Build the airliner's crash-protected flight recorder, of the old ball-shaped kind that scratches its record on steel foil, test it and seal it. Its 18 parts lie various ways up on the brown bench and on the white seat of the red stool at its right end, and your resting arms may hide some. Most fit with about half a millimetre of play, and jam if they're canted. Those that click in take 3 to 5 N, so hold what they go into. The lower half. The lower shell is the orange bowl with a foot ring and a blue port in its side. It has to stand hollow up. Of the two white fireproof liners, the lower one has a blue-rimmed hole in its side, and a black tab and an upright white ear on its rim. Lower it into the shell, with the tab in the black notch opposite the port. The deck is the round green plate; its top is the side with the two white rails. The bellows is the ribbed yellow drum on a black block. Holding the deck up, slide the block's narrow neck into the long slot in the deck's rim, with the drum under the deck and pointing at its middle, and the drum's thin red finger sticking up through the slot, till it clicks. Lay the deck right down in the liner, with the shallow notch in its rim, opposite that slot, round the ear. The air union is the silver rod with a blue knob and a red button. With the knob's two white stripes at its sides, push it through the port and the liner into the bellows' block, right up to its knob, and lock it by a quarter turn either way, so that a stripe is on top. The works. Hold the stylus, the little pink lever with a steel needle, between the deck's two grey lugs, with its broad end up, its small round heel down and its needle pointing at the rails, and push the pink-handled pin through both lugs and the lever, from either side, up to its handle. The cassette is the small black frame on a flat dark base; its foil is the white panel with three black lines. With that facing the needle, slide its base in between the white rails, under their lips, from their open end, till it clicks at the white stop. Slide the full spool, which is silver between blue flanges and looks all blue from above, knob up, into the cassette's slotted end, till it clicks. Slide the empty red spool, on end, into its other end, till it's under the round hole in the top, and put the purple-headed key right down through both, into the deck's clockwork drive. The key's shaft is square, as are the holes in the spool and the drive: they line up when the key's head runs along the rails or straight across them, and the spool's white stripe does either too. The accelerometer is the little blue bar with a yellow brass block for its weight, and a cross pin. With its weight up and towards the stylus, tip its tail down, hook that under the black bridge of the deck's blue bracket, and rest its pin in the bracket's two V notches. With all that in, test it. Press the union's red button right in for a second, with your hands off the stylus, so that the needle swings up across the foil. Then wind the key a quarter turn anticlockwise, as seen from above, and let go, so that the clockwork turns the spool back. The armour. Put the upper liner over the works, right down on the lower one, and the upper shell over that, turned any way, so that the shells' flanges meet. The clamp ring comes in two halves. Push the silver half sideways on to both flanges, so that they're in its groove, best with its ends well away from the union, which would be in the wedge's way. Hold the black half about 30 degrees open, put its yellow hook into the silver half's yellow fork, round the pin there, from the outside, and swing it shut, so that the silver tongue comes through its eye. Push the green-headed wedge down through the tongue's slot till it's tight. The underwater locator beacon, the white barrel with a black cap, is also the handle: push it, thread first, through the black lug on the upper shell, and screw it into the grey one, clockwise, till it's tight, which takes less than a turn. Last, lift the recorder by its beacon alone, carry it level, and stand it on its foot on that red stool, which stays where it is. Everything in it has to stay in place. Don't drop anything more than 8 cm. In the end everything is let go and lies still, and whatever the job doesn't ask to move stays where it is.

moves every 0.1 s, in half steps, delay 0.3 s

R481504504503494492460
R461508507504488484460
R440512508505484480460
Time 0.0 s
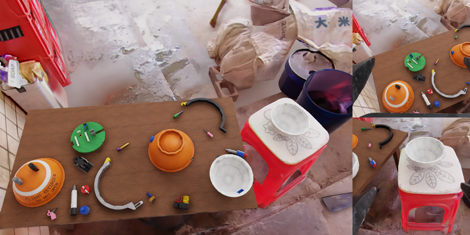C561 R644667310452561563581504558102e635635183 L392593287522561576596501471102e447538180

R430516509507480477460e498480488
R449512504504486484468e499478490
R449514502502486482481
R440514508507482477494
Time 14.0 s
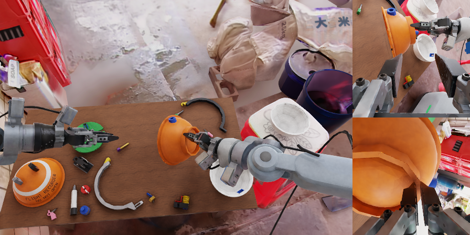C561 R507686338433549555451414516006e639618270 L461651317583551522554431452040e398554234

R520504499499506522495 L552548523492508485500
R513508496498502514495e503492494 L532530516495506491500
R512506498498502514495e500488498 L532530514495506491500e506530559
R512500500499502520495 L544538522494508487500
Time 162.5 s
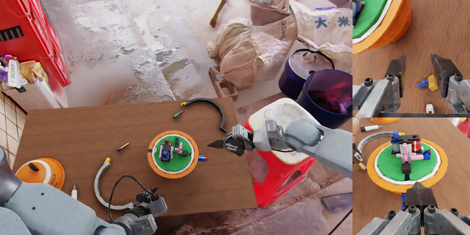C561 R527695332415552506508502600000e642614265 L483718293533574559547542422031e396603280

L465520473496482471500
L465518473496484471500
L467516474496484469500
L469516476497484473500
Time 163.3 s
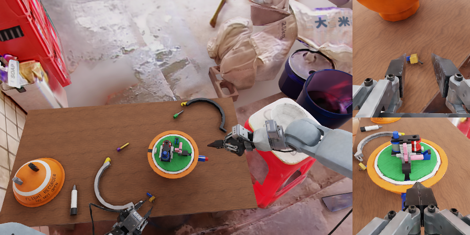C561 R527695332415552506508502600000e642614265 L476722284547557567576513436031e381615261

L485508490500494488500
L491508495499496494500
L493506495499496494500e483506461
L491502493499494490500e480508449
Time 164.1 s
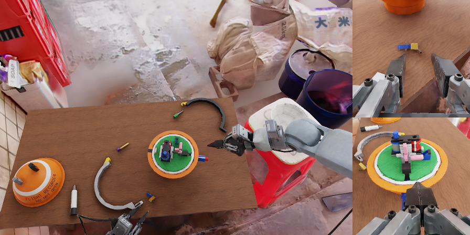C561 R527695332415552506508502600000e642614265 L472723280550550571582498443031e376618249

Le494500483
hold
hold
hold
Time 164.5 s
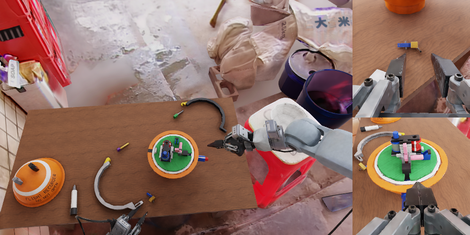C561 R527695332415552506508502600000e642614265 L472723280551549571582497443031e375619248

hold
L508510517500502498491
L516518530499504494491
L517514528501504494494
L513512522e505512509
L514512518498502498500e503512504
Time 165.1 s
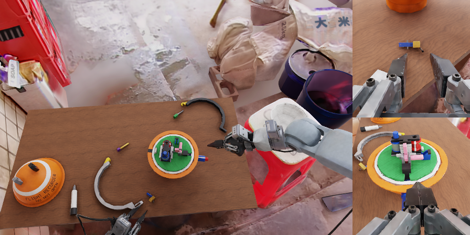C561 R527695332415552506508502600000e642614265 L474725283552549570582495442023e376620249

L512510518
L510506515
L505504507
L505504505
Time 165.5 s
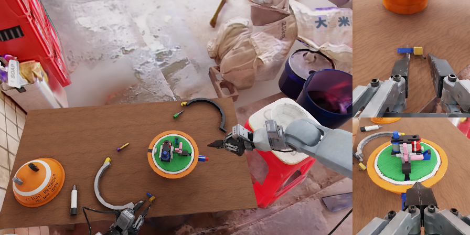C561 R527695332415552506508502600000e642614265 L476727287554549569581494441022e378622253

L505506507
L507504509
L507504511
L507504509
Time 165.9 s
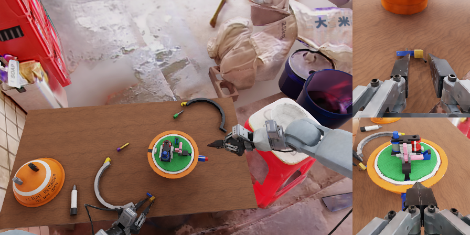C561 R527695332415552506508502600000e642614265 L477729288554549569581493441022e379624256

L503502504
hold
L500500500500500500477
L500500500500500500477
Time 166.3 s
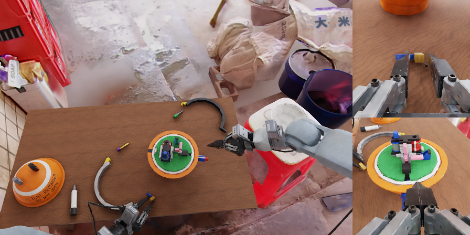C561 R527695332415552506508502600000e642614265 L478729290554548569581494441022e380625257

L500500500500500500488
L500500500500500500490
L500500500500500500490
L500500500500500500490
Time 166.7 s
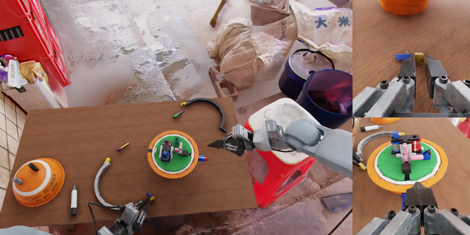C561 R527695332415552506508502600000e642614265 L478729290554548569581494441011e379623257

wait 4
L500474502
L501448504498504500490
L508420519494514503490
L506404535489522509490e479364425
L507392551489526509490e503344446
L509392556489528509490
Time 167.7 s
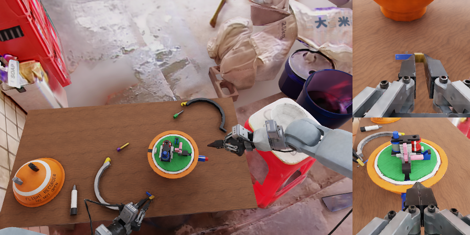C561 R527695332415552506508502600000e642614265 L478722290556553563578492438011e378612252

L509402558490530513490
L509418552490530517490
L516436548490530519490
L518448549491528521490
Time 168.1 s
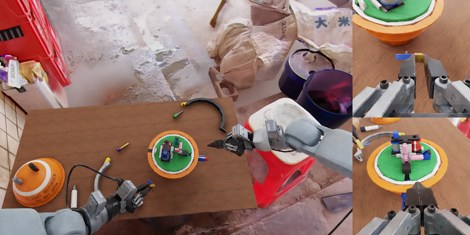C561 R527695332415552506508502600000e642614265 L479704298563564544565488425011e382584248

L523462543491526523490
L527472540491524525490
L531476538489526525490
L532480536487526525490
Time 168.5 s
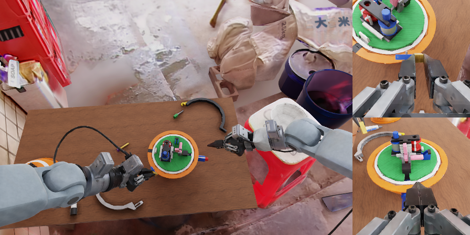C561 R527695332415552506508502600000e642614265 L482694305560577524550487414011e396564253

L531478540487524523490
L533476539485524520490
L535476543483524520490
L535476545484524518490
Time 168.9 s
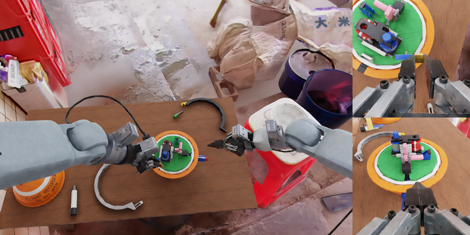C561 R527695332415552506508502600000e642614265 L487689311547588504536485408011e414556264

L532484550482524514490
L526496552480526512490
L519512557481526506490e544570580
L516522561482526500490e528590582
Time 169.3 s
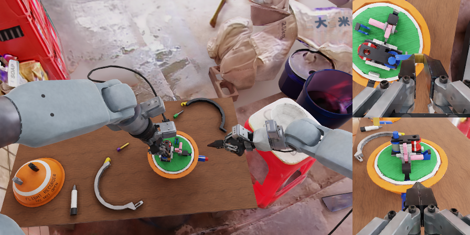C561 R527695332415552506508502600000e642614265 L494684317535592483521475406011e430556276

L511516542488514498490
L510516536492512497490
L506518529488516496490e511568542
L504524531490514499490e507576543
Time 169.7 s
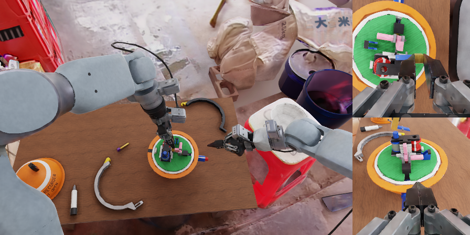C561 R527695332415552506508502600000e642614265 L496687327528590465506462408011e439568290

L509514523494506497490
L506512515
L501514508498502500490
L499516504e491532511
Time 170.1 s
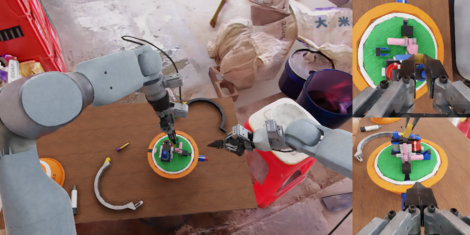C561 R527695332415552506508502600000e642614265 L497690331526586457496456410011e442579297

L499516504498502500490e485532510
L504512502
L501512504498502500490
L499512504
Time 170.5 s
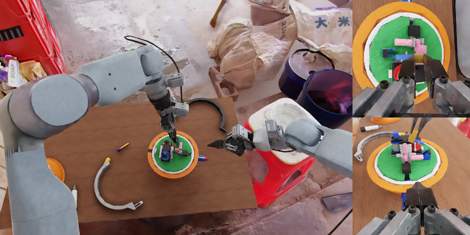C561 R527695332415552506508502600000e642614265 L497693333525586455495455411011e442584299

L500510502e491520505
L496504501e488516502
hold
hold
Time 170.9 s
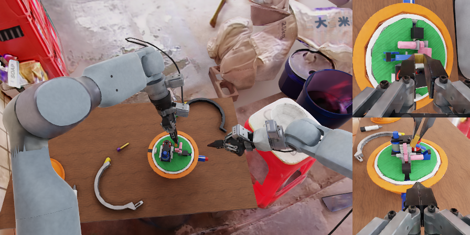C561 R527695332415552506508502600000e642614265 L497695334524586454494454411011e441587300

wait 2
L500506498500502500490
L502510498
L504510499
L502504500
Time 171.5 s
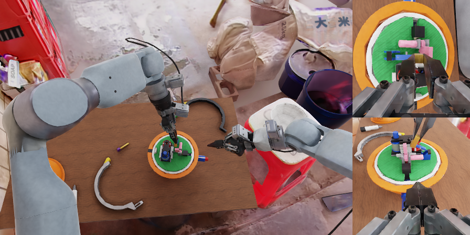C561 R527695332415552506508502600000e642614265 L497695334525585454494454411011e440589300

hold
Le496508501
Le496508501
hold
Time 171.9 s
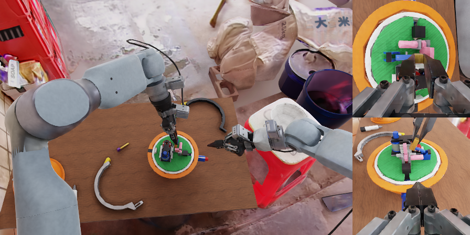C561 R527695332415552506508502600000e642614265 L497696333525585454494454412011e440589301

hold
hold
hold
L500504502
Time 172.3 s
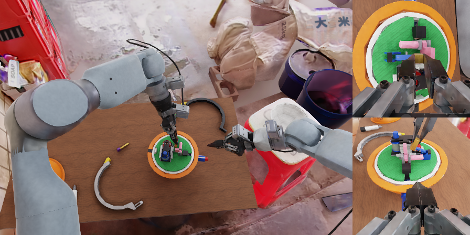C561 R527695332415552506508502600000e642614265 L497697333525585454493454411011e440590301

L500510502
L501510504
L501508506
L501506508
L499506508504500501490e490514501
L499508504508500501490e478504497
L504506501510500497490
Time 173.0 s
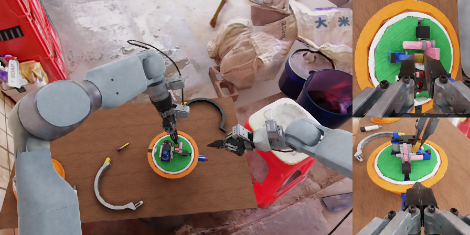C561 R527695332415552506508502600000e642614265 L498698334525585454493454411011e439592301

L502504496518502498490
L501502494526502499490
L499502492529502498490
L497504490529502498490
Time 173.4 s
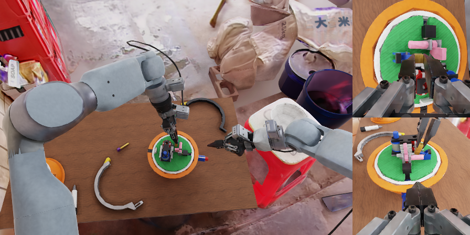C561 R527695332415552506508502600000e642614265 L498700335526589462494462408011e435590299

L499504492526502499490
L499502490520502499490
L499502494510502499490
L501500496
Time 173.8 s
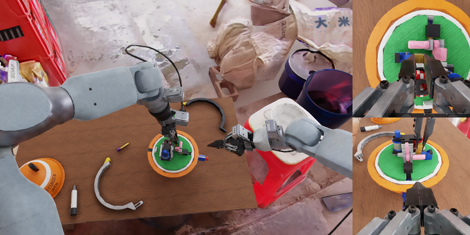C561 R527695332415552506508502600000e642614265 L498701335527594481493482402011e426584294

hold
hold
L500500500500500500514
L500500500500500500510
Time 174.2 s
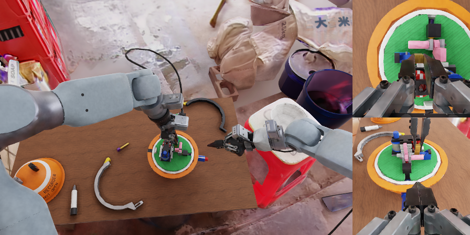C561 R527695332415552506508502600000e642614265 L497701334527595485492486401011e423583292

L500500500500500500507
hold
L491476505
L483452508500498500500
L469442506505486505514
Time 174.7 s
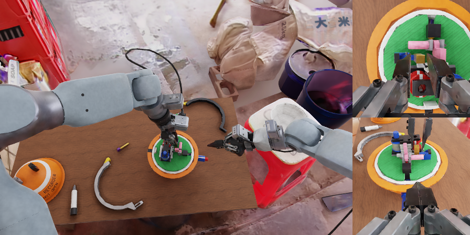C561 R527695332415552506508502600000e642614265 L497701334527595485492486401020e423582292

L462444497509474507514e478436451
L464460481509470509510e482434449
L456476478509470511500
L457484474509470511500
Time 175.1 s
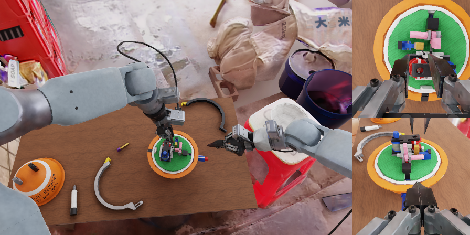C561 R527695332415552506508502600000e642614265 L493691334527596490503489401030e419576287

L460484479509468509500e498446453
L451498492505470507500e511446461
L428512509505472507500
L444514511503480504500
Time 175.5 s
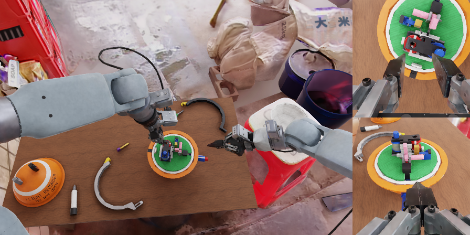C561 R527695332415552506508502600000e642614265 L486687330521598502527496404033e415567278

L454516512500486498500e511480489
L449522524501488492500e515480492
L425528531501486494500
L428528527502488488500
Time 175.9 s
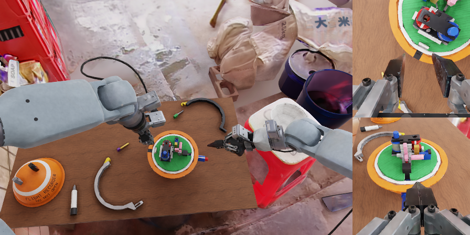C561 R527695332415552506508502600000e642614265 L476690332519598507541499409033e414563273

L432528524504490482500e459522487
L431530519505490480500e458524484
L432536509507490481500
L433544501509488481500
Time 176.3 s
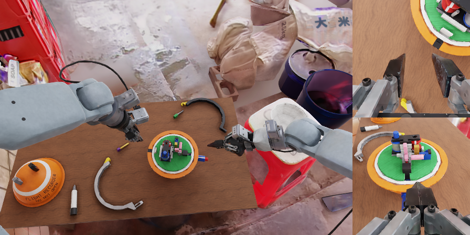C561 R527695332415552506508502600000e642614265 L463695338527596511547497412033e409564271

L440546494509488481500
L447548487510488483500
L448552483512486483500
L455552476510486483500
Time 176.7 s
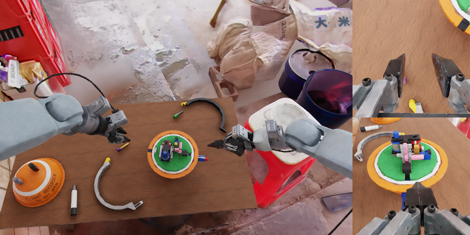C561 R527695332415552506508502600000e642614265 L451703339539590520552496415033e398572265

L459548477510488485500
L466540482509490489500e473534478
L470536484505490491500e480528485
L474530487505492493500
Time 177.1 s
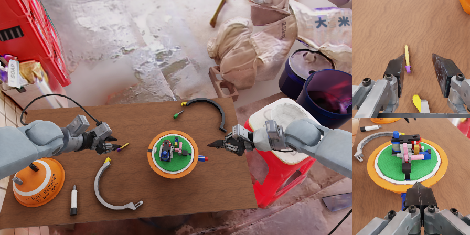C561 R527695332415552506508502600000e642614265 L442712336547582532559498419033e388581258

L477522491505494495500
L483516494503496494500
L484514496502496496500
L485514494502496496500
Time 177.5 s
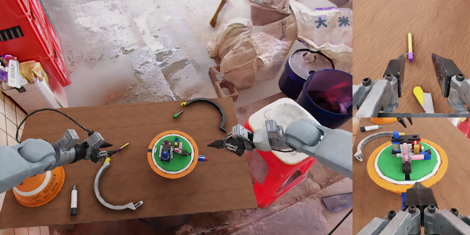C561 R527695332415552506508502600000e642614265 L438718334550578538563498422033e383587255

L489512494
L486514496502498498500
L486512498502496498500
L486512496502496496500
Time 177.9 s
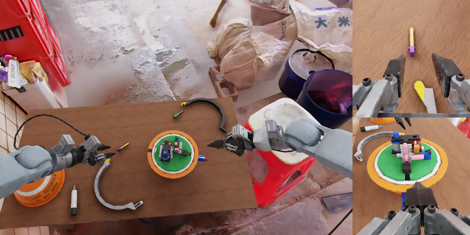C561 R527695332415552506508502600000e642614265 L436720333551576541564497424033e381590253

L490508497
L492508497
L496502499
hold
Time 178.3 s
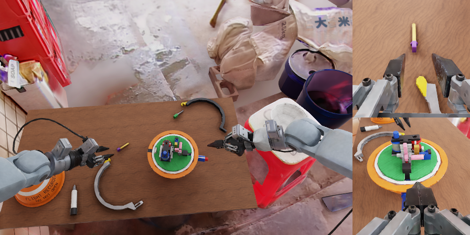C561 R527695332415552506508502600000e642614265 L434722333552574543566498425033e380592252

hold
L507516511500500500489
L514526520500500500489
L514524518500500500492
L510520515
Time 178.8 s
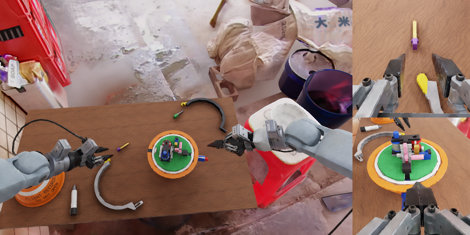C561 R527695332415552506508502600000e642614265 L435723333552574543566498424030e381593254

L510518513
L509516511
L507512509
L505510507
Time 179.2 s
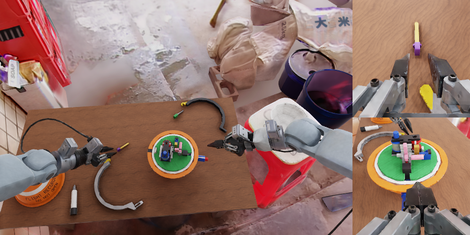C561 R527695332415552506508502600000e642614265 L438727336552574543565498424023e383595259

L505510507
L505510507
L505510507
L503506506
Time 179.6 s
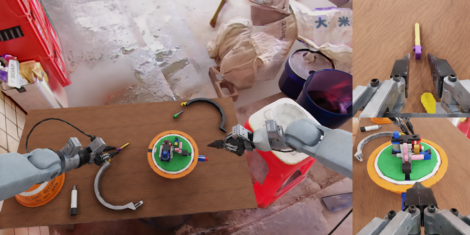C561 R527695332415552506508502600000e642614265 L439730338552574543565498424023e384597262

L501504504
hold
L500500502500500500477
L500500502500500500477
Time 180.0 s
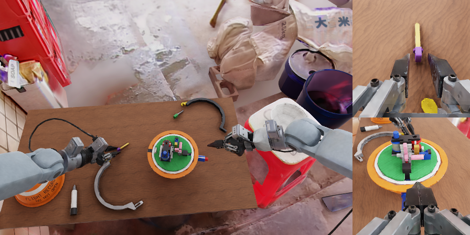C561 R527695332415552506508502600000e642614265 L440731339552574543565498424023e385598263

L500500500500500500488
L500500500500500500494
L500500500500500500494
L500500500500500500494
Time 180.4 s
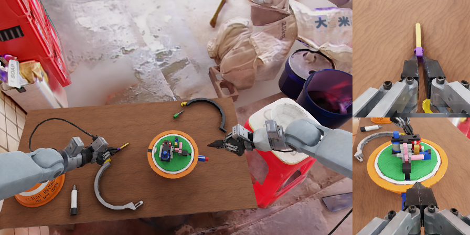C561 R527695332415552506508502600000e642614265 L440731339552574543565498424006e384597263

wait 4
L502472500502502500494
L504444499504504502494
L516418502513510508494
L526408499521518511494
L533408498525520513494
L533412498526520515494e508442467
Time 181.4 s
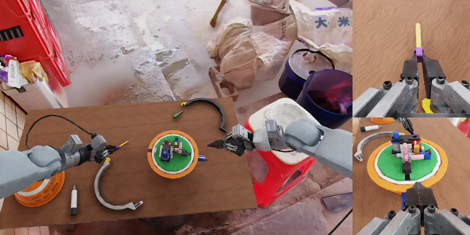C561 R527695332415552506508502600000e642614265 L440722339551574544562503422007e384592259

L537414495526522513494e512442469
L535416494526524513494
L531420496526522515494
L531420498526522515494
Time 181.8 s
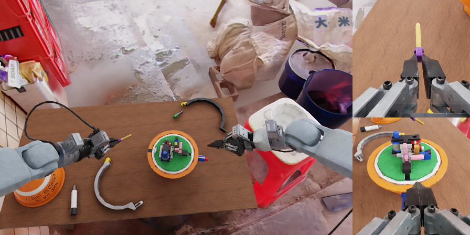C561 R527695332415552506508502600000e642614265 L446705339551570550548525416007e384581251

L529432496524522517494
L527442497526522519494
L525456497524522519494
L523466497522520519494
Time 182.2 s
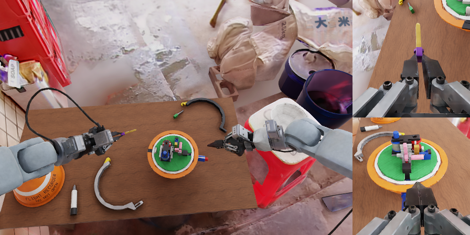C561 R527695332415552506508502600000e642614265 L451690339552567554530545416007e386573245

L518480498523520521494
L516488498523520523494
L515496496519520523494e519480512
L516498498521520523494
